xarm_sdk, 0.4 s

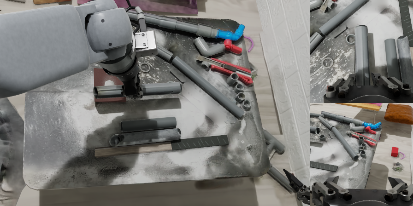R 295 -328 121, 78 22 -59, 27 -96 -1, 97. L 502 17 62, 4 -38 -93, -100 -6 -2, 29. Camera 156 193 863, 35 -24 -90, -10 -97 22
right.set_servo_cartesian([295.1, -328.3, 121.2, -179.3, -54.1, 14.9])
right.set_gripper_position(850)
left.set_servo_cartesian([501.5, 17.0, 61.5, -178.9, -22.2, -87.1])
left.set_gripper_position(251)

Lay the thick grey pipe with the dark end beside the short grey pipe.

left.set_servo_cartesian([467.9, -5.4, 47.8, -180.1, -22.0, -86.3])
left.set_gripper_position(195)
